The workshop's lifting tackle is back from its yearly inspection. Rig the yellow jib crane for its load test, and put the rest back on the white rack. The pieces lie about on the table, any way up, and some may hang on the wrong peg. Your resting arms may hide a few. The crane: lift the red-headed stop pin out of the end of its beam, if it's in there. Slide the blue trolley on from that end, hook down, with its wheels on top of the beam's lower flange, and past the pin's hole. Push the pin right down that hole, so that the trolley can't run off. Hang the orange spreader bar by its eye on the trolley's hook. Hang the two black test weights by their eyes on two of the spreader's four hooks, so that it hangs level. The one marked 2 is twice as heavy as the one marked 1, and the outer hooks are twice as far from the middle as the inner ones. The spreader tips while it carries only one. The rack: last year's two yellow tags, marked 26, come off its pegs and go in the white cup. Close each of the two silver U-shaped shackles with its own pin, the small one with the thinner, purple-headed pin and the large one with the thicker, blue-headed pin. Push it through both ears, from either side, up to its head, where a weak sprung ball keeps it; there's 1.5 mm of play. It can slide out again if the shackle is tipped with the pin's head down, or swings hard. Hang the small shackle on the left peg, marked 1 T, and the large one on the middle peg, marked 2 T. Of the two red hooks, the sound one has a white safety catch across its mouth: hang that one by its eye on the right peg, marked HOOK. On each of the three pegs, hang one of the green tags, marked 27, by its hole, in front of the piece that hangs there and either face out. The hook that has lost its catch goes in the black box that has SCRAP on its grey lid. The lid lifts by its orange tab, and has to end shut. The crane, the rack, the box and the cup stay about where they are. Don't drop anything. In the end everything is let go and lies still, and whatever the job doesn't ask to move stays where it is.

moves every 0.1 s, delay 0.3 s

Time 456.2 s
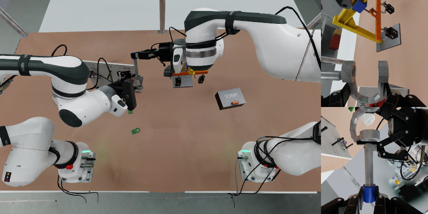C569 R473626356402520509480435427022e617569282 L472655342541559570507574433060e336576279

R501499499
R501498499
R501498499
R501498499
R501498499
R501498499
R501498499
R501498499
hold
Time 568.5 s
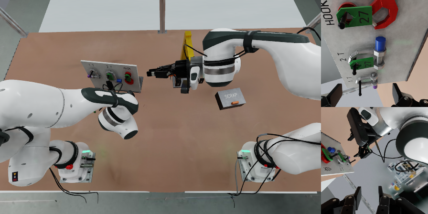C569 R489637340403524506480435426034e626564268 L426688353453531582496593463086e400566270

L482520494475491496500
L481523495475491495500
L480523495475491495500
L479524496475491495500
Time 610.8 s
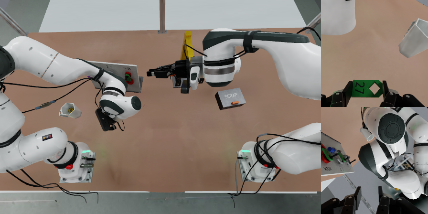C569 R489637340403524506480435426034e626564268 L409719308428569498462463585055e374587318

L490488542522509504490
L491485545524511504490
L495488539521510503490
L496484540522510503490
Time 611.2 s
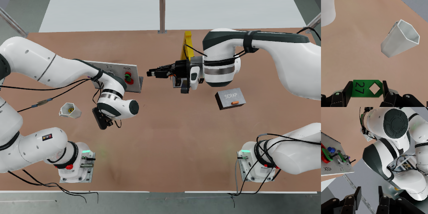C569 R489637340403524506480435426034e626564268 L403716318425564513469448580055e376581312

L497480544524511503490
L500482538521510502490e515486479
L500478541523511502490e516484473
L500473545525513502490
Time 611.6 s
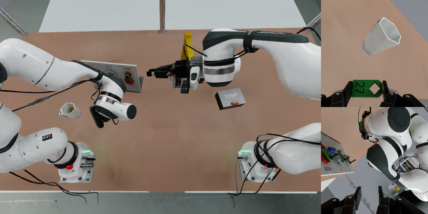C569 R489637340403524506480435426034e626564268 L399712327423557529478434571055e379577307

L501467550528515502490
L502462551529516503490
L505457549529517503490
L508455547529518502490
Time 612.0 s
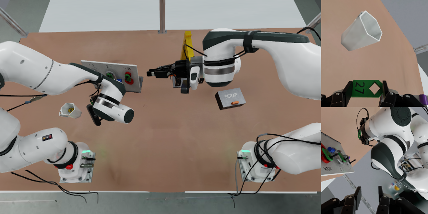C569 R489637340403524506480435426034e626564268 L396706338424547545486421559055e382573300

L512458541526517501490
L512462536523515501490
L513468530520513500490
L514474525517512499490e512495478
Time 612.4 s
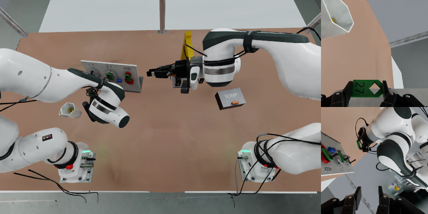C569 R489637340403524506480435426034e626564268 L394696348428532562496410542055e386569291

L516484522512510497490e507498489
L516490521509508496490
L517494521506507496490
L516498520505506495490
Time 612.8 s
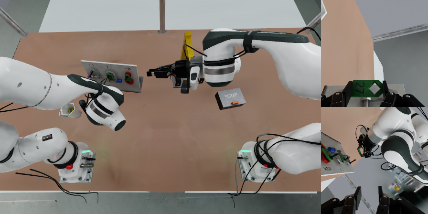C569 R489637340403524506480435426034e626564268 L393687355433518573504404527055e389567283

L515500520504505495490
L515501521503504495490
L516502519503504495490
L518502517503504494490
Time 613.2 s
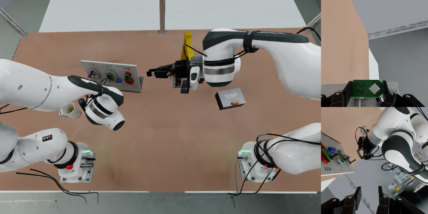C569 R489637340403524506480435426034e626564268 L393685357435515574505403524055e390566282

L519503516503504494490
L519503515502504494490
L519504514502504494490
L518504514502504494490
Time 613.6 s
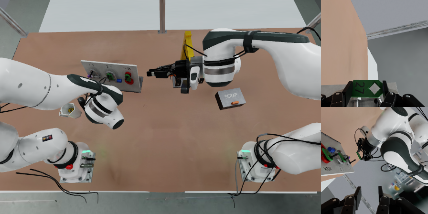C569 R489637340403524506480435426034e626564268 L393684359435514575506403524055e389567282

L518504514502504495490
L518504514502504495490
L518504514502504494490
L518504513502504494490
L519504513502504494490
L519504513502504494490
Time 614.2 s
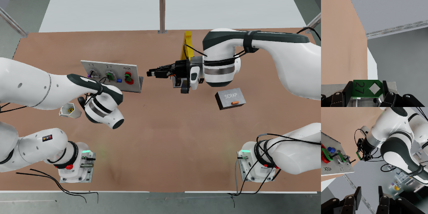C569 R489637340403524506480435426034e626564268 L393684359435514575506403523055e389567283

L519504513502504494490
L519504513502504494490
L519504513502504494490
L516505510501503495490
L511507506500502496490
L507508502499501497490
L504508500
L503506499
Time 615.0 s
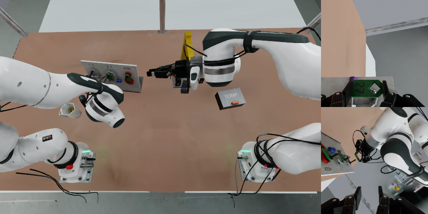C569 R489637340403524506480435426034e626564268 L396683362438514577504402521055e389567283

L503505500
L503505500
L503505500
L503505500
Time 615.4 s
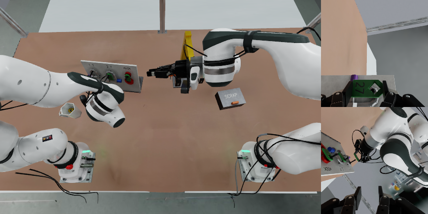C569 R489637340403524506480435426034e626564268 L397684363438515577503402521055e389567284

L503505500
L503505500
L503504499
L502503499
L502502500
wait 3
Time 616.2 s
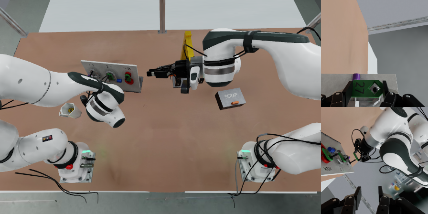C569 R489637340403524506480435426034e626564268 L397685362439516577502402522055e388567285

hold
L500498500
L500498500
L499498500
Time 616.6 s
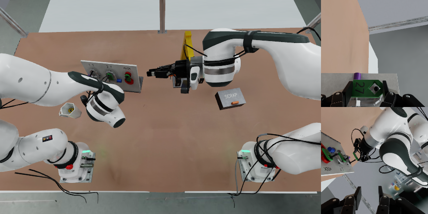C569 R489637340403524506480435426034e626564268 L398686363439517577501403522055e388567286

L499498500
L499498500
L498497500
L497496500
L497496499
L496496499501499501490e501499498
L496496499e501499498
L496496499
L497497499
L497497499
L497497499
L497497499
L497497499
L497497499
L497497499
L497497499
L497497499
L498498499
L498498499
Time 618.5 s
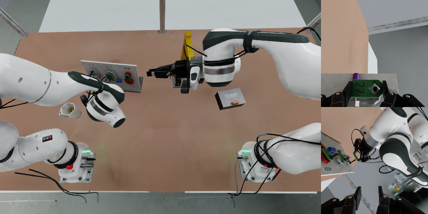C569 R489637340403524506480435426034e626564268 L397685363438516577502402522055e388567286

L499498498
L499498498
L499498498
L498499498
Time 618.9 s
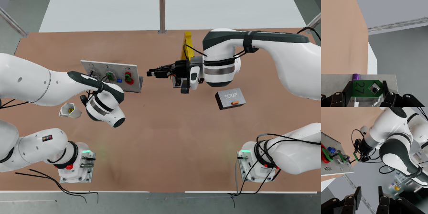C569 R489637340403524506480435426034e626564268 L397685363438516577502402522055e388567286

L498499499
L498499499
L498499498
L498499498
L498500502
L498500505
L499502511
L500504516
L501506514
L502509513
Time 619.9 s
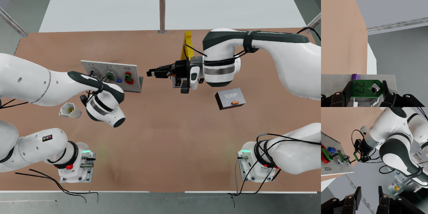C569 R489637340403524506480435426034e626564268 L397684363438515577502402521055e388568287

L504508515
L504506517
L502504514
L502505512
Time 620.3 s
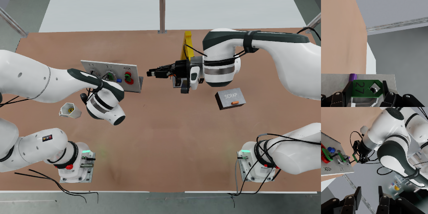C569 R489637340403524506480435426034e626564268 L396685366438515577501402521055e386568289

L503507510
L503506508499501503490
L503507506498501502490
L503508505e501507514
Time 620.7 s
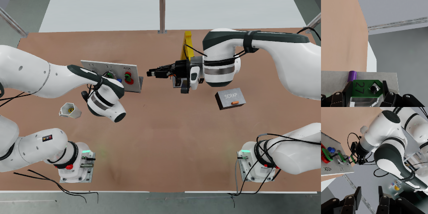C569 R489637340403524506480435426034e626564268 L397686370438516577500402520055e384570294

L504507504
L504505503
L505505502
L504504502
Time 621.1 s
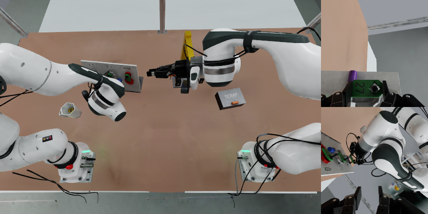C569 R489637340403524506480435426034e626564268 L396687371438516577500402520055e384571296

L504504502
L504504502
L504504502
L504504502
L504504502
L503503501
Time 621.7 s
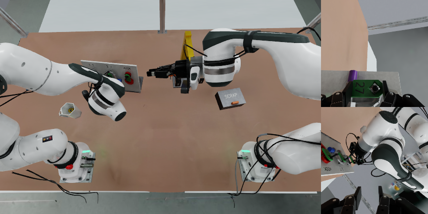C569 R489637340403524506480435426034e626564268 L396687371438516577500402520055e384571297

L502502501
hold
hold
hold
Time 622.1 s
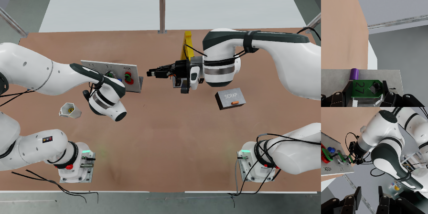C569 R489637340403524506480435426034e626564268 L397688371438516577501402522055e384572297

hold
L500500500500500501514
L500500500500500501511
L500500500500500500511
L500501500500500500508
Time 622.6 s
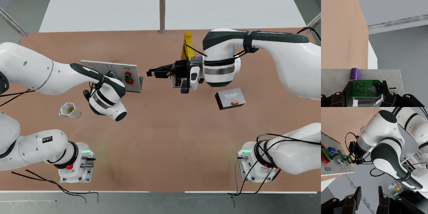C569 R489637340403524506480435426034e626564268 L397688371438516577502402522055e384572298

hold
hold
hold
hold
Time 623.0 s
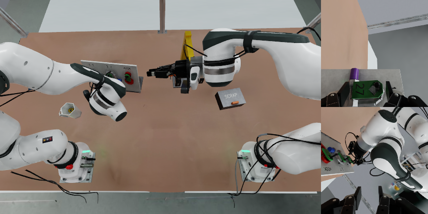C569 R489637340403524506480435426034e626564268 L397688371438516577502402522066e384572298

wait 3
L506498492
L511497486
L514496482
L512496480
L509496480
L505497481500497499500
L503497482500496499500
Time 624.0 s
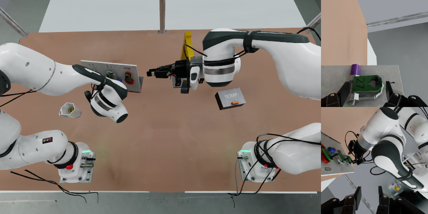C569 R489637340403524506480435426034e626564268 L402687369440515579503402521066e385572298

L502498483500496499500
L502498484500496499500
L502498484500496499500
L502498484500496498500e506497493
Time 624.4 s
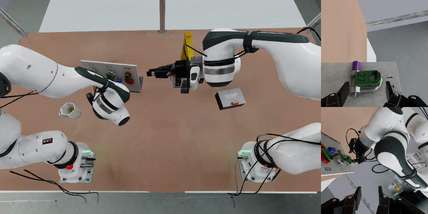C569 R489637340403524506480435426034e626564268 L404687366440515579504402521066e387572298

L501499486500496498500e505497492
L500499488500496498500
L498498490500496498500
L495498491501496498500
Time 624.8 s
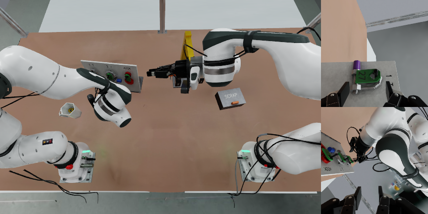C569 R489637340403524506480435426034e626564268 L406686364440515579504403522066e388572298

L494498492501496498500
L494498492501496498500
L494498492501496498500
L494498492501496498500
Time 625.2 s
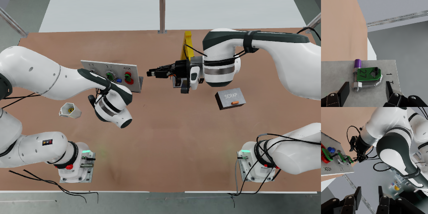C569 R489637340403524506480435426034e626564268 L407686364440515579504403522066e388572298

L494498492501496498500
L496497494
L498496496
L500496498
L500495500
L500495500
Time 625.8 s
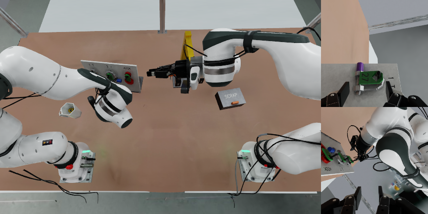C569 R489637340403524506480435426034e626564268 L405687362438516577502403522066e388572298

L500495500
L500495500
L500495500
L500495500
L500495500
L500496500
L499497500
hold
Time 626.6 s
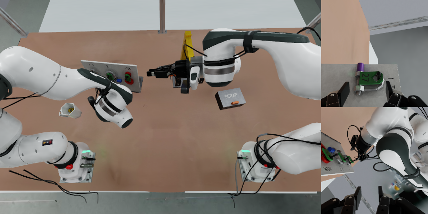C569 R489637340403524506480435426034e626564268 L405687362437516576501402522066e389572297

hold
L499502500
L499503499
L499503499
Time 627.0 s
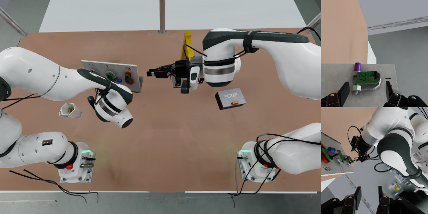C569 R489637340403524506480435426034e626564268 L405685362437515577501402521066e389572296

L499503499
L499503499
L499503499
L499503499
L499503499
L499502500
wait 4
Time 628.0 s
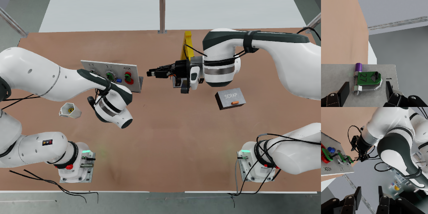C569 R489637340403524506480435426034e626564268 L405686361438516577502402521066e389572296

hold
hold
hold
hold
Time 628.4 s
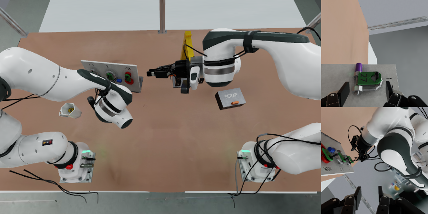C569 R489637340403524506480435426034e626564268 L405686361438516577502402521066e389572296

done
